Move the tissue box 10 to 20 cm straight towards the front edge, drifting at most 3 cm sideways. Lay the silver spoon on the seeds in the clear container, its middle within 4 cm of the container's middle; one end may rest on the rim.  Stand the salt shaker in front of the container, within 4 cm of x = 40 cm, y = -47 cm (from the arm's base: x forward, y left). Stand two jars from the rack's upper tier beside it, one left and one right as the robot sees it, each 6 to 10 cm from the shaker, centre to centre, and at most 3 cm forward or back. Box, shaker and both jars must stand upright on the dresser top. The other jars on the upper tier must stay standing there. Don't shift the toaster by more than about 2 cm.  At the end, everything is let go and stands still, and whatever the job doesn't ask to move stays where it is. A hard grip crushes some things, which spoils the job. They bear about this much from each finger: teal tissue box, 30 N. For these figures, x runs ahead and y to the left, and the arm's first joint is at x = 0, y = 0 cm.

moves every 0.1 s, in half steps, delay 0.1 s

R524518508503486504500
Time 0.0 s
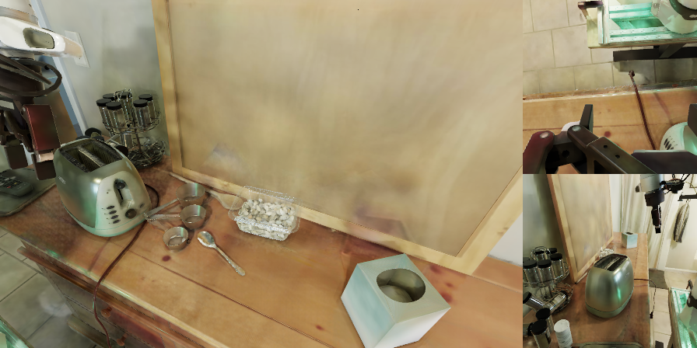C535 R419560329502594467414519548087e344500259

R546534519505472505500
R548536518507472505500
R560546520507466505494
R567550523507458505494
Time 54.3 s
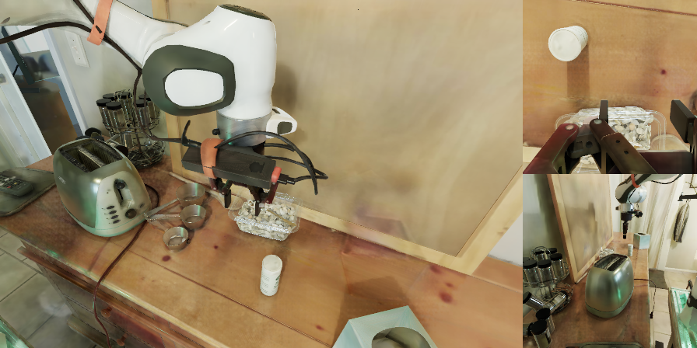C535 R498589350501600502404500528061e389492307

R431474536
R429472536496496501500
R427472537496496501500
R422470544494494501500
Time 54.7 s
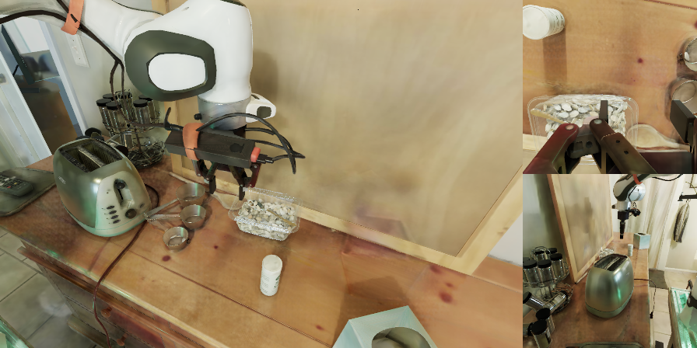C535 R489586358500600502403500524061e385491303

R434474531494496501500
R435472533494496501500
R433472534494496501500
R426470541494494501500
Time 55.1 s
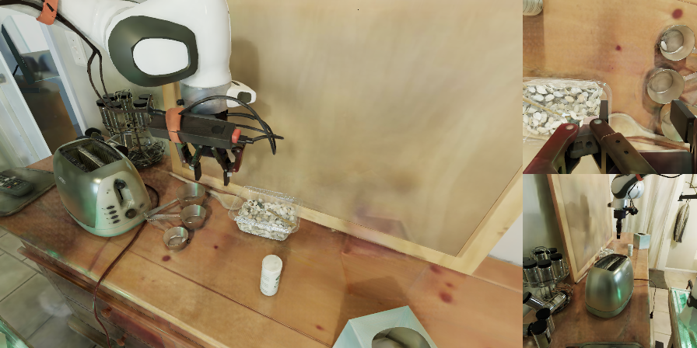C535 R480583365500600502402500519061e381490300

R438474531494496501500
R437474533494496499500
R435474533494496499500
R428472541494496499500
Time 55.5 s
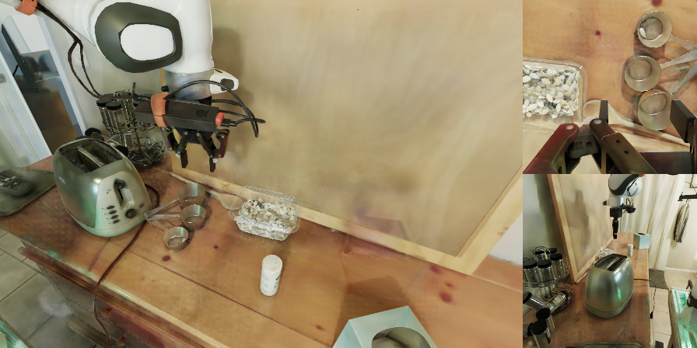C535 R471580373500600502401499514061e379489298

R442476528494498499500
R440476530494498499500
R440476530494496499500
R432472540494496499500
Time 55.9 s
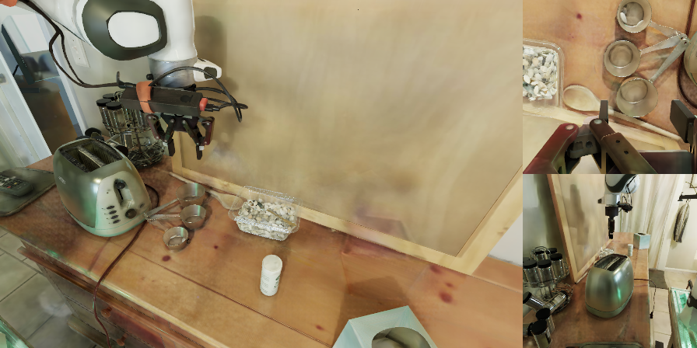C535 R462578381499600503400499509061e377489297

R444476530494498499500
R443476532494498499500
R443474534494496499500
R436472541494494499500
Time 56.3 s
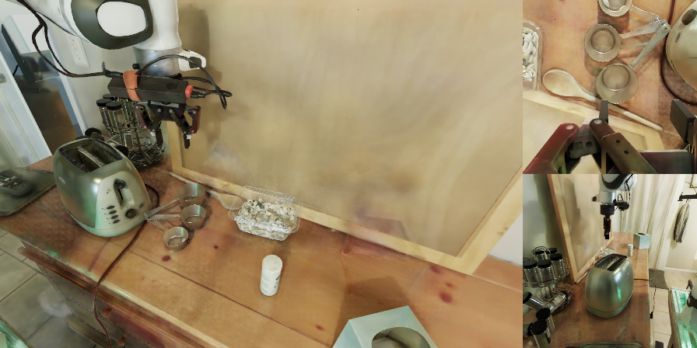C535 R454575388499600503400499504061e375489297

R449474533494498499500
R447474537494498499500
R446472542494498499500
R437470549494496499500
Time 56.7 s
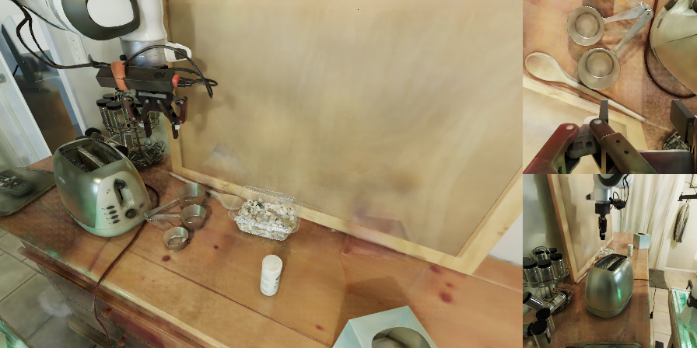C535 R445573395500600503400500499061e374489297

R450472539494498501500
R448474543494498501500
R447474547494498501500
R441474559494496501500
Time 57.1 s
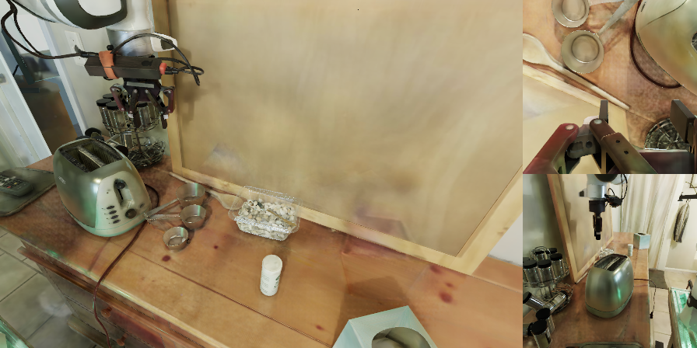C535 R437570402501600503400501494061e373489299

R451480549494498501500
R450480553492498503500
R448482555492498503500
R442478565492498503500
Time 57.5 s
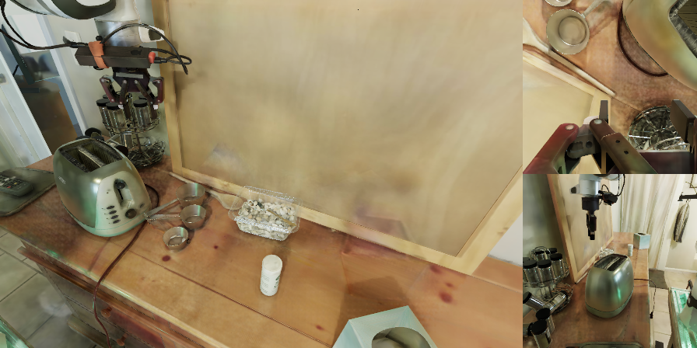C535 R428568410501600503401501489061e373489301

R452482553494500501500
R450482555494498501500
R447482558494498501500
R440478565494496503500
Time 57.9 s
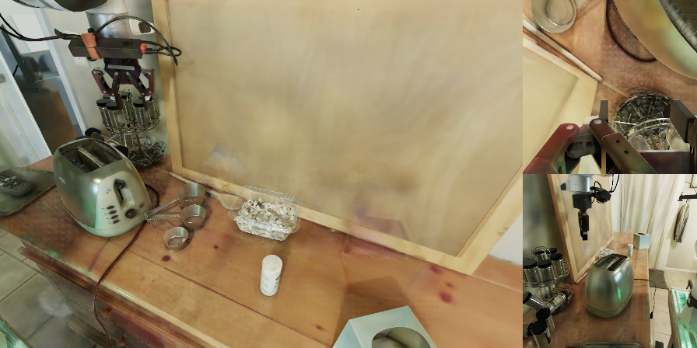C535 R420565418501600503401501485061e373489306

R452482553492500503500
R450482555492498501500
R449482557492498501500
R444480562494498501500
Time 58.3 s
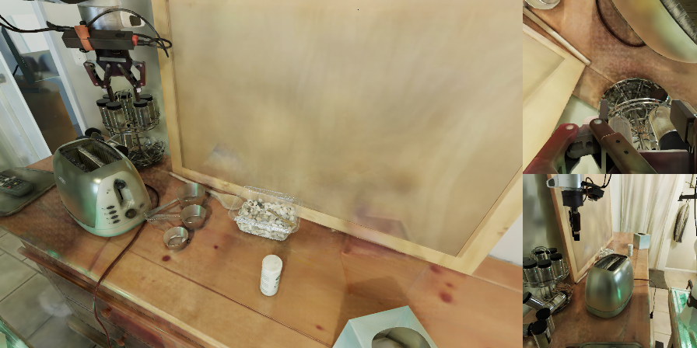C535 R411563427501600503402501479061e372490311

R450484555494500501500
R456486550494500501500
R463488543492500503500
R468488538492502503500
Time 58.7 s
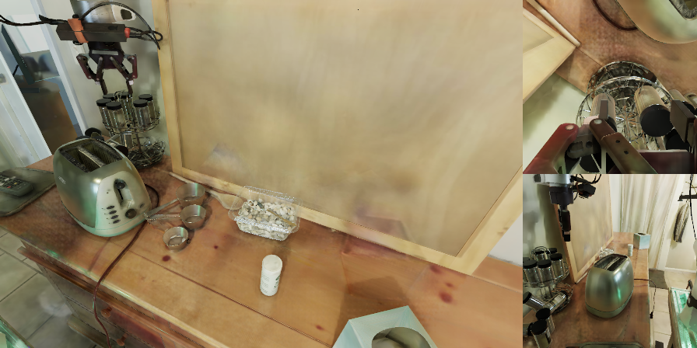C535 R404561434501600503403501476061e372491316

R473488533492502503500
R476490528494502501500
R480492524494504501500
R481494519494504501500
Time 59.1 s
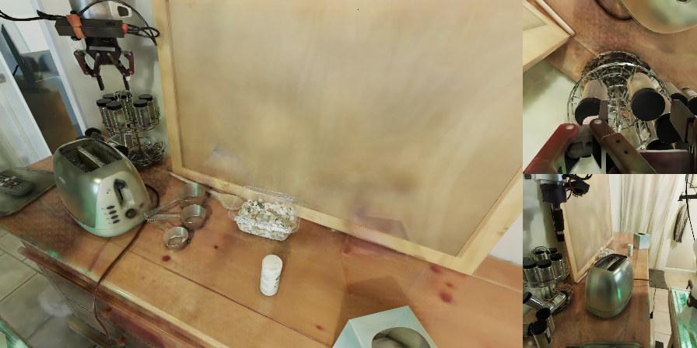C535 R401560438500600503404501474061e372492319

R483494517494504501500
R482494515494504501500
R482494515494504501500
R486494513494506501500
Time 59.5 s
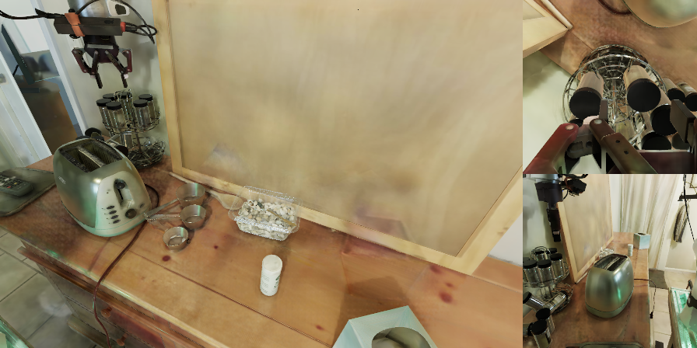C535 R399559440500600503404501472061e372492320

R491496508494506501500
R495498505492506501500
R496498503492506501500
R496498501494506501500
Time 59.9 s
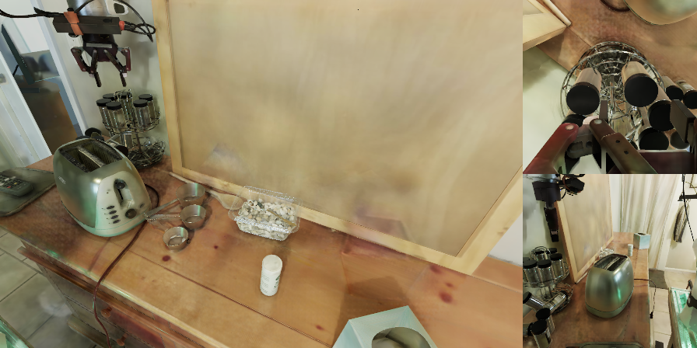C535 R398559441500600502404501472061e372493322

R496498501494506501500
R496498503496506501500
hold
hold
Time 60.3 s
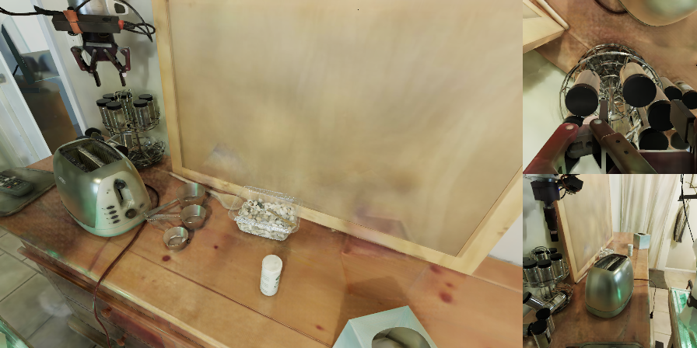C535 R398559441500600500403500475061e372493323

hold
hold
hold
hold
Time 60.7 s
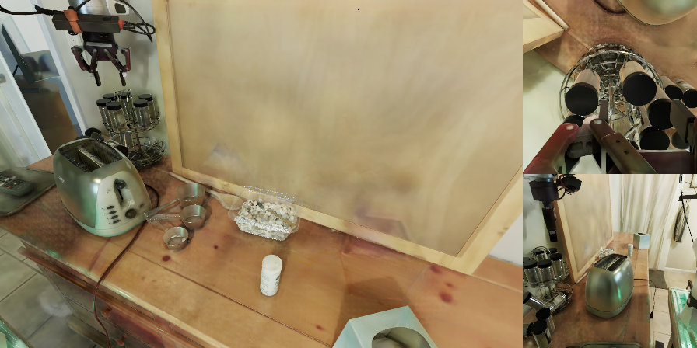C535 R397560441500600499403500475061e372494324

hold
R489522498500496500500
R477544498500494500500
R479564497500494500500
R486574500
R494566503
R500556502
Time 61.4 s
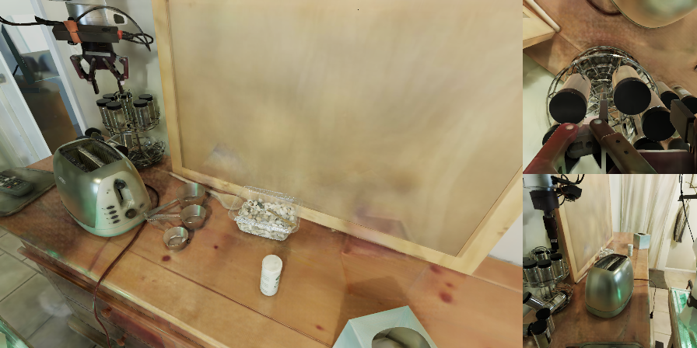C535 R394568441499600497404499473061e372494324

R502546502506498499500
R502538502506498499500
R500532502506498499500
R500530502506498499500
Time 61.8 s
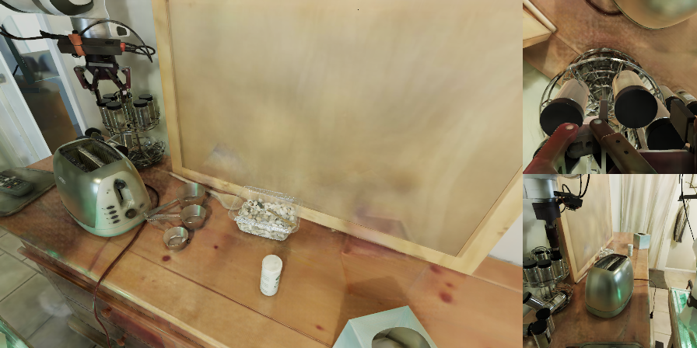C535 R394573441499600497404499473061e372494325

R501522504506498499500
R501522504506498499500
R501522504506498499500
R501526504506498499500
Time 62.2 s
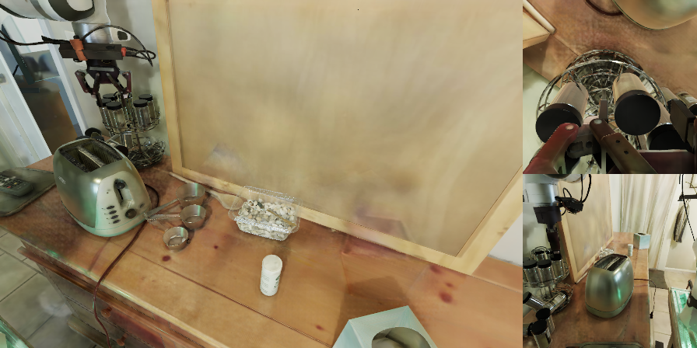C535 R394575440499600497404499474061e372494325

R501522504506498499500
R501518504506498499500
R501512506506498499500
R501508506506498499500
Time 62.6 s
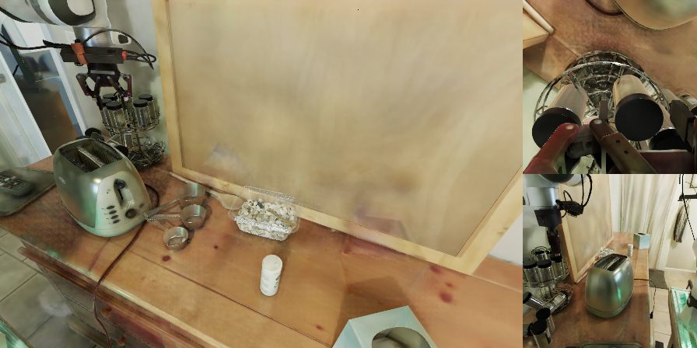C535 R394577440499600497404499474061e372494325

R501508506506498499500
R501508506506498499500
R500508502
R500504498
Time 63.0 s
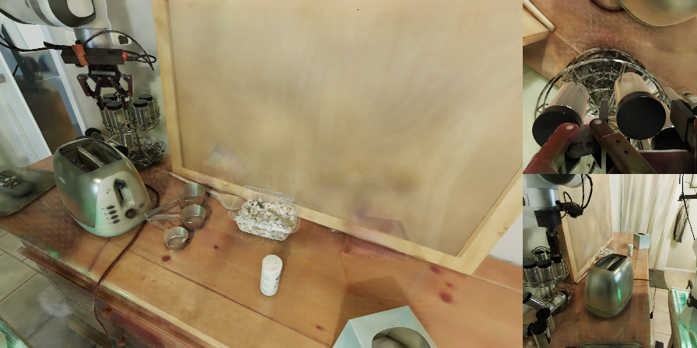C535 R395578441500600499404500474061e372494325

hold
R499496496
R501494496
R501494496
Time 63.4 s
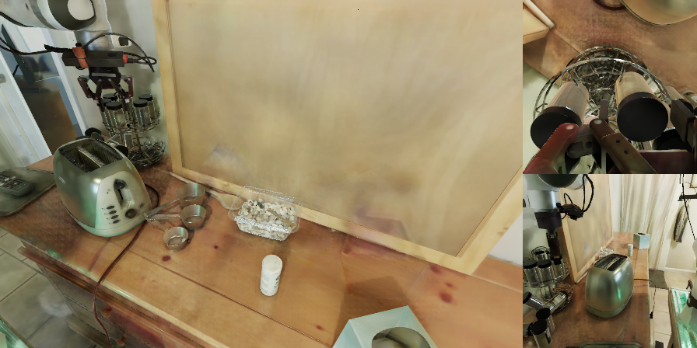C535 R395578441500600500404500473061e372494324

R501496496
hold
hold
hold
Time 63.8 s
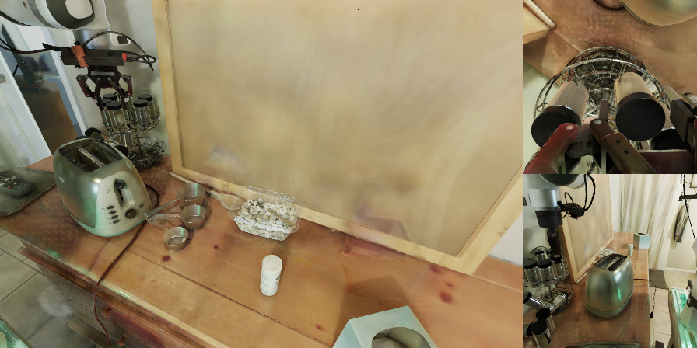C535 R394578441500600500404500473061e372494324

hold
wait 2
R502500502500500500460
R502502502500500500460
R502500502500500500460
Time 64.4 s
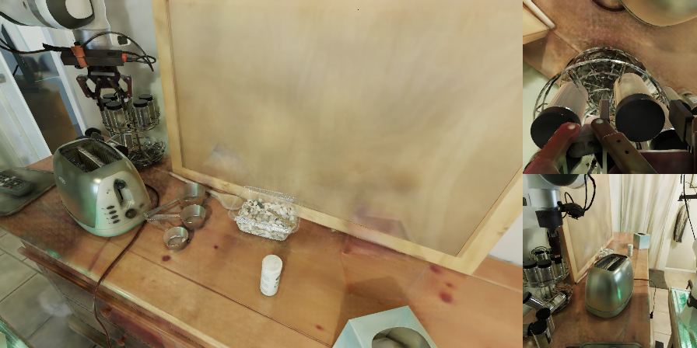C535 R394578441500600500404500473049e372494324

R500500502500500500460
R500502502500500500460
R500502502500500500460
R500502502500500500460
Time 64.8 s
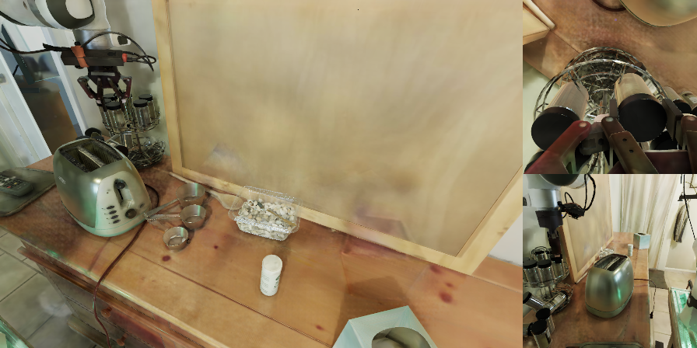C535 R395578441500600500404500473045e372493323

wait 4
R500456502
R500412502
R496394488
R491388471
R500410453
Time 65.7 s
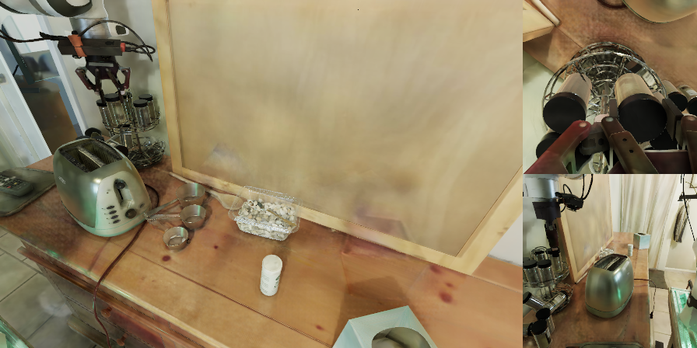C535 R395568441500600502404501472045e371493322

R508430440
R531456430
R552476422
R547490431
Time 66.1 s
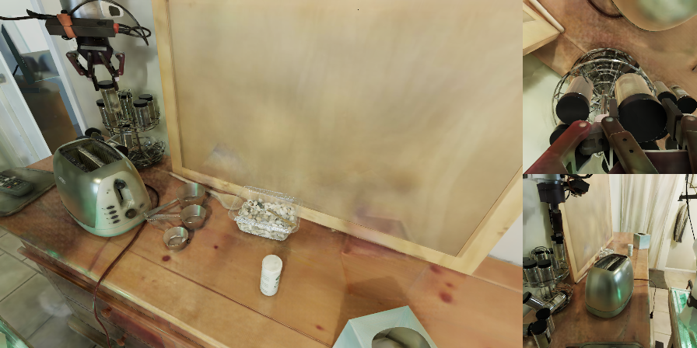C535 R398560435500600502404500473045e371491316

R552496426
R554496424
R561496419
R549494431
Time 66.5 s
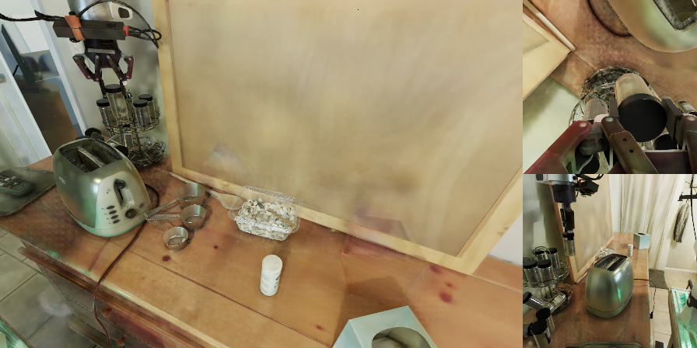C535 R408561426499600501404499473045e372490311

R551494429
R555494428
R562496425
R552496436
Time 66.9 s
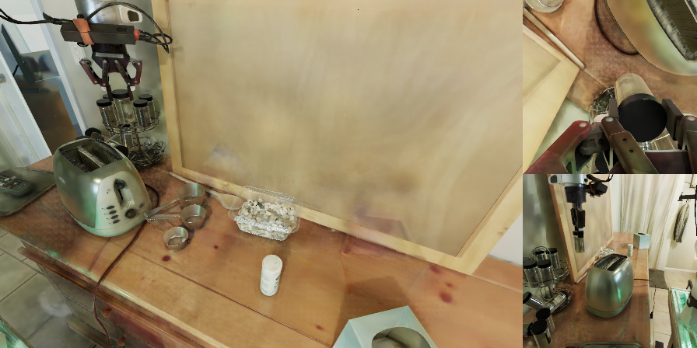C535 R416561418498600500404498473045e372489306

R554496436
R558498435499496496490
R565498430
R555498442
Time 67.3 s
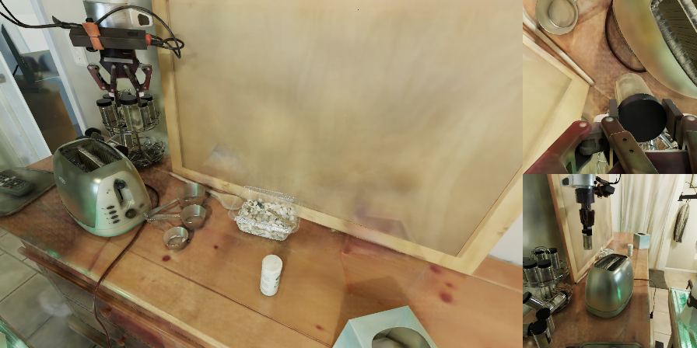C535 R426562408498600500404498472045e373489302

R557498440
R559498439
R568500434
R556498446
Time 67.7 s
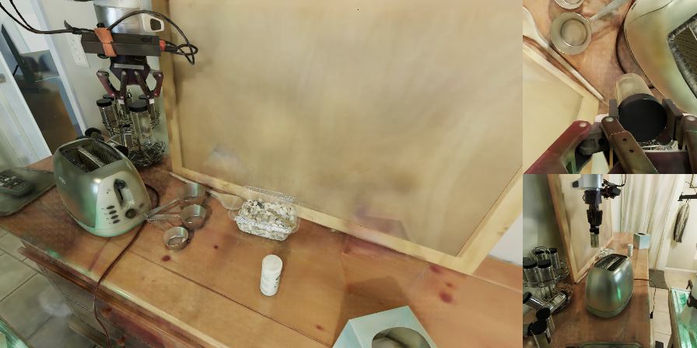C535 R435563400497600500404497472045e373489299

R557498444
R559498443
R566500436
R556500448
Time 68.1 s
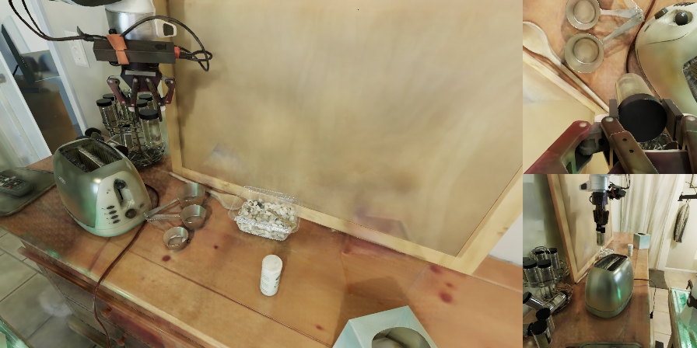C535 R443564394497600500404497472045e374489297

R558500446
R560502445
R569502438
R556500448
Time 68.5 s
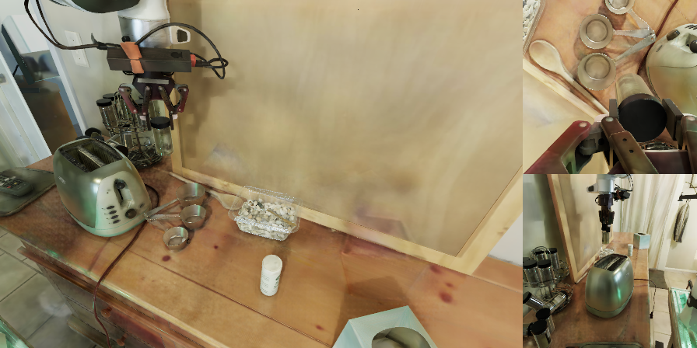C535 R452565386497600500404498472045e374489296

R560502447
R562502447
R571506441
R561504453
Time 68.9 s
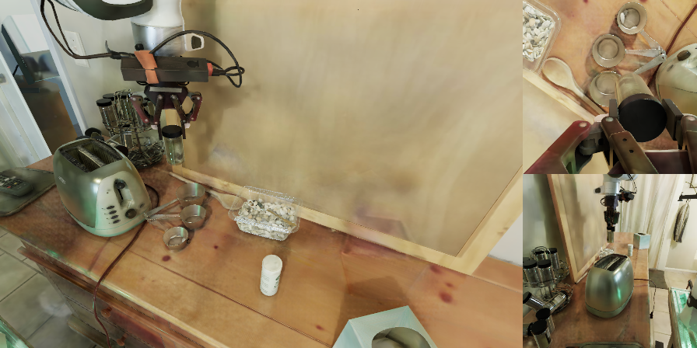C535 R460566378498600501404498472045e375489295

R565508453
R569508452
R576510447497498494490
R566506456
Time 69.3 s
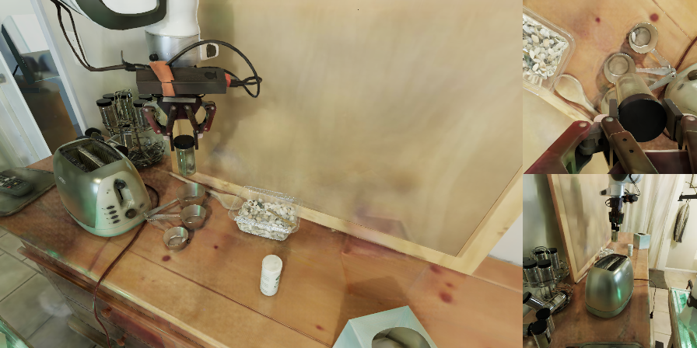C535 R470569369498600501404498471045e377489295

R570504456
R574502457
R583504452
R571502462
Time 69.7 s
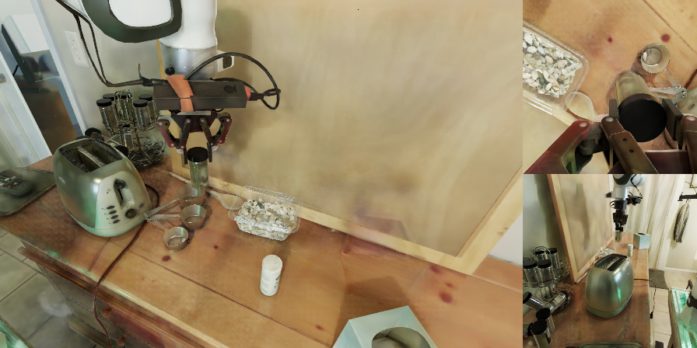C535 R478571362499600501404499471045e379489296

R573502461
R575502463
R582504458
R570502468
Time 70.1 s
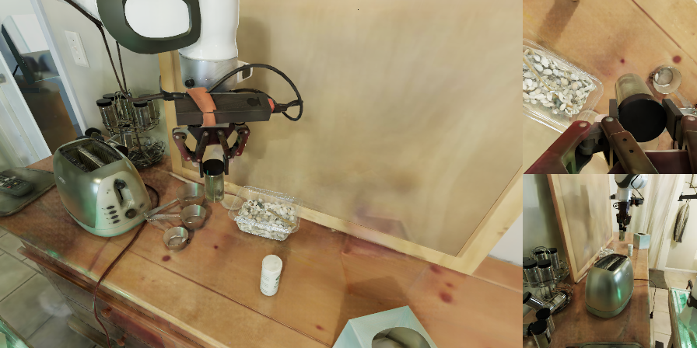C535 R489574353499600500404499471045e382490300

R573502465
R575504465
R582504460
R572502468
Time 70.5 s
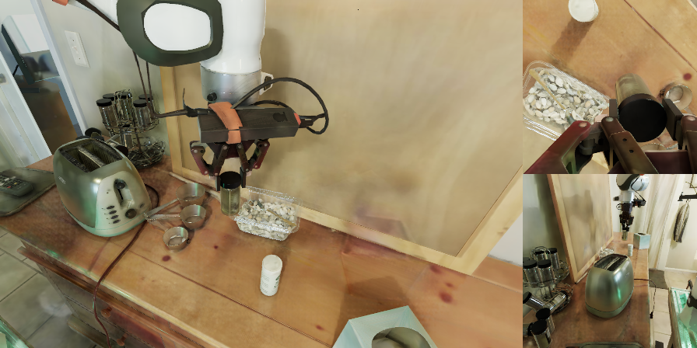C535 R498576346499600500404499471045e387491303

R573502465
R577504465
R584504459
R572502468
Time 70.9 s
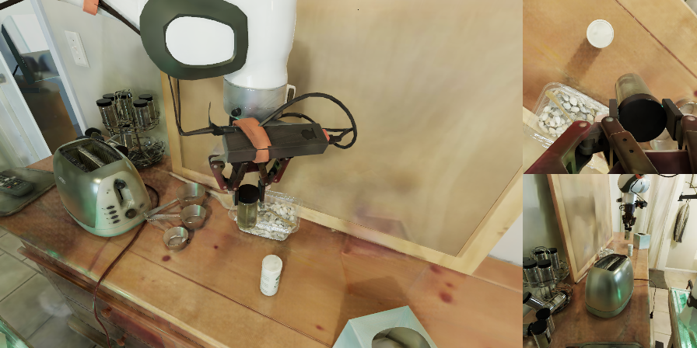C535 R506577340500600501404500471045e391493307

R575504465
R577504465
R582504458
R569502466
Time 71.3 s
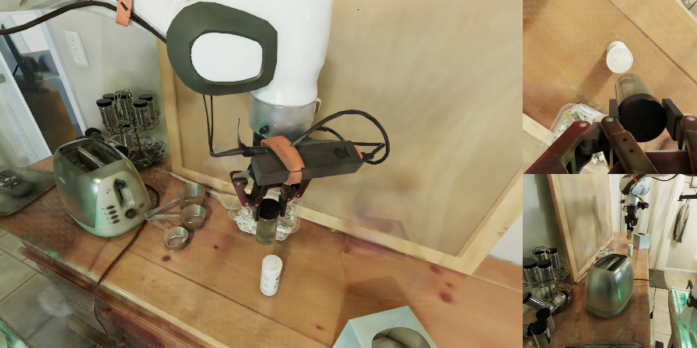C535 R516580332501600501404501471045e398496311

R569504464498498502490
R569508466
R562506469
R560520470
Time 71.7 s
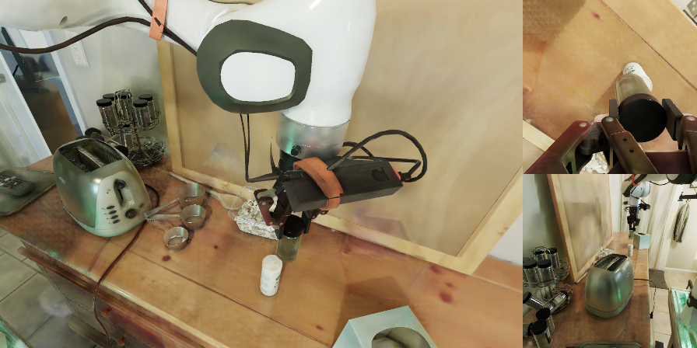C535 R526583324502600501404502471045e406501314

R557534474
R544556484
R535572494
R525556504
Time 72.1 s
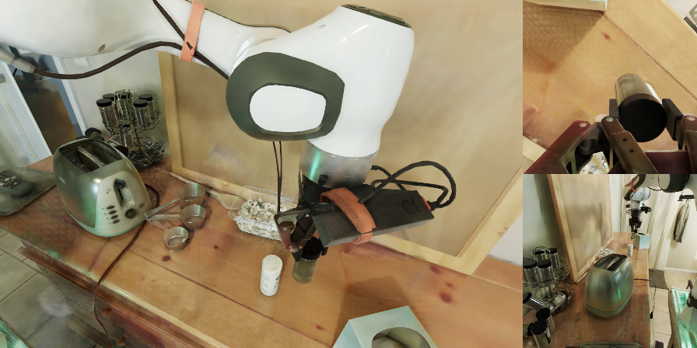C535 R531590319500600500404500471045e412506315

R520560511
R517564515
R511568516
R507562515
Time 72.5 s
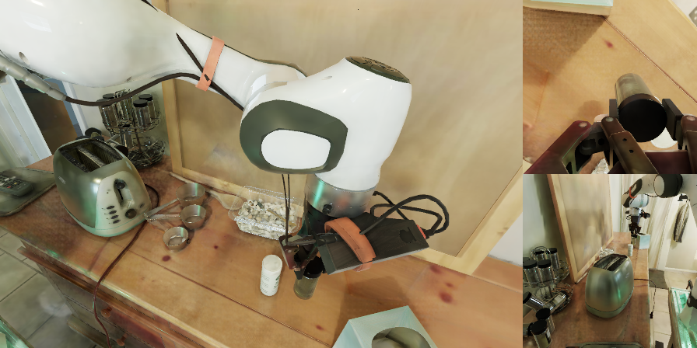C535 R533602319499600499404499471045e417509317

R504556513
R502544514
R502536514
R502528514
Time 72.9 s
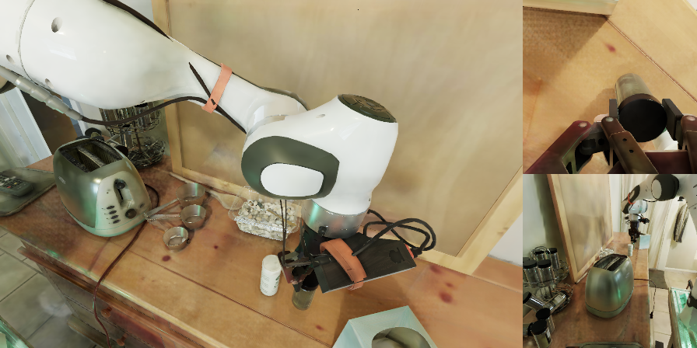C535 R533610319499600499404498471045e418511318

R503524516
R503520516
R503512516
R502512514
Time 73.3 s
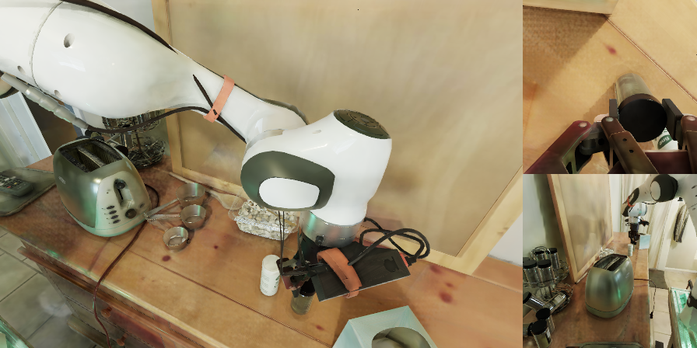C535 R533614319499600499404499471045e419512319

R502512514
R502514514
R502512514
R503506516
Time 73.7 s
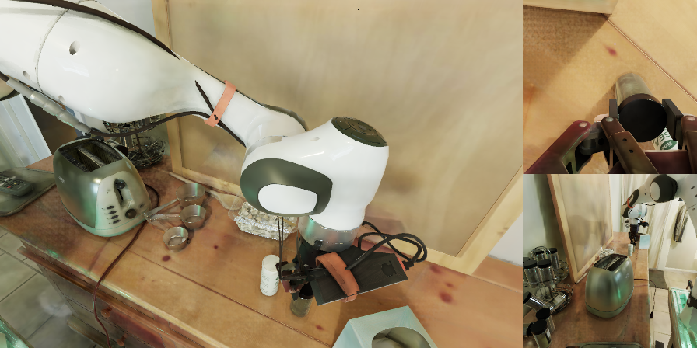C535 R534615319499600499404499471045e420513319

R501506516
R501506516
R501506516
R501506516
R500506514
R500506512
R500506510
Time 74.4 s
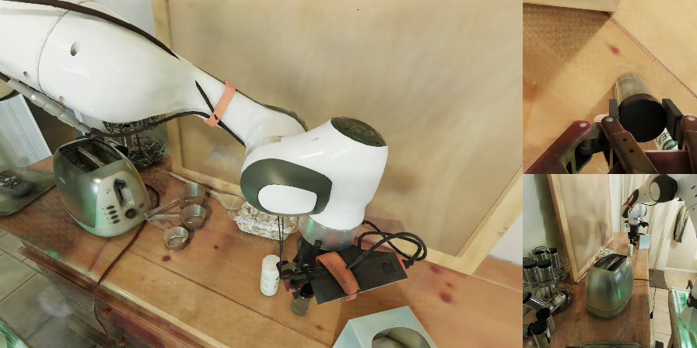C535 R534615319500600499404500470045e420513319

R497506509
R497506507
R497506507
R497506507
R497506507
R497506507
R497506505
R497506505
R497506505
R497506505
R497506505
R497506505500498500516
R497506505500498500516
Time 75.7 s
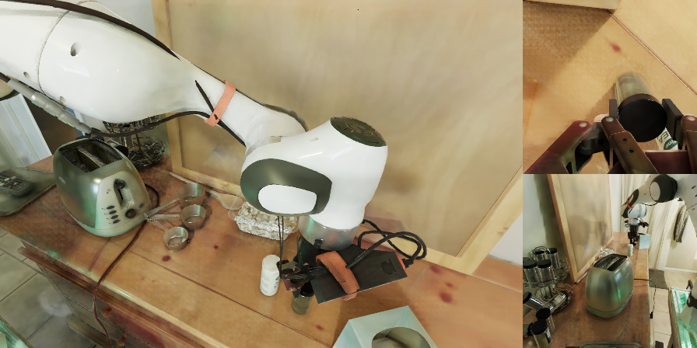C535 R534615320500600500405500470045e420513319

R497506505500500502516
R498504502500500502511
R502496498
R503492495
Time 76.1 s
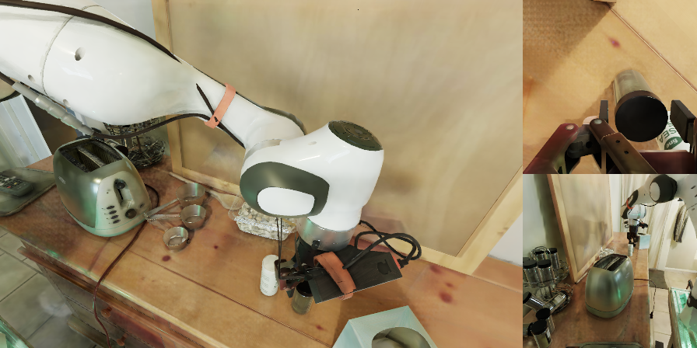C535 R533617321499600500405499470060e420513319

R503490495
R504490497
R502490500
R500492500
